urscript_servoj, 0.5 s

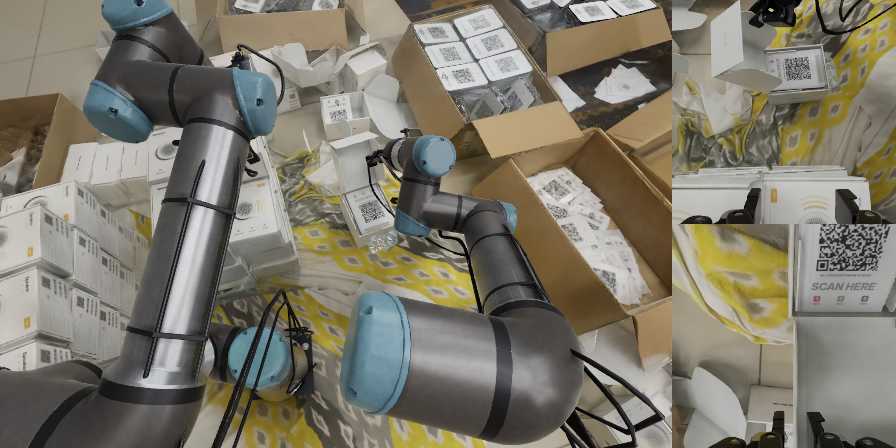R joints 72 -106 141 -162 -69 -25, 481 -115 213, 64 17 -75, -26 97 0, 19. L joints 76 -110 97 -84 -104 -113, 372 181 410, 4 -25 -97, -99 -15 0, 56. Camera -111 41 973, 46 -2 -89, -9 -100 -2
servoj([1.2606, -1.8519, 2.4671, -2.8279, -1.2062, -0.4444]) # right
rq_move(200) # right
servoj([1.3315, -1.9179, 1.7010, -1.4574, -1.8097, -1.9771]) # left
rq_move(92) # left

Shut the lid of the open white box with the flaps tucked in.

servoj([1.4904, -1.8823, 2.0819, -2.1773, -1.4343, -0.3071]) # right
rq_move(254) # right
